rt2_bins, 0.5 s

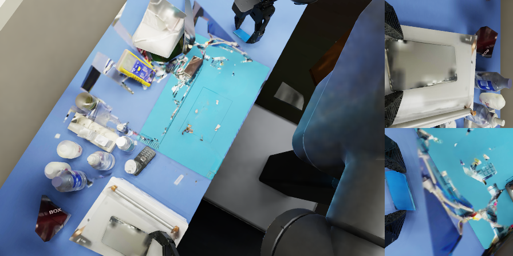R 234 -336 6, 13 20 -97, 87 -49 2, 61. L 192 458 95, 71 2 -71, 2 -100 -1, 81. Camera 161 205 869, 8 -16 -98, -88 -47 0

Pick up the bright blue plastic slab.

0 128 129 128 128 128 128 87 127 128 128 128 129 128 37
